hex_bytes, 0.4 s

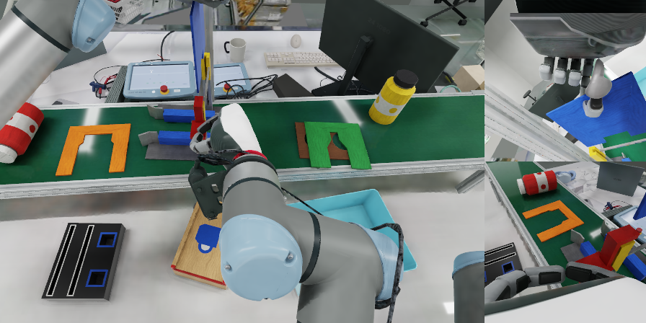R -67 449 369, -78 48 39, 44 0 90, 0, tips -24 112 197, -22 128 202, -33 93 138, -54 91 136, -77 93 132. L -71 266 536, -9 86 50, 100 6 6, 3, tips 4 119 189, 7 138 192, 21 107 130, 41 110 127, 63 116 119. Camera 825, 4 83 56, 100 -5 0

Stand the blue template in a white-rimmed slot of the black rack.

80B7F77FF800800800FFF8008008008008008008008008008008008008008008007D770F80C8908B889DFFF800800800800800800800800800800800800800800800
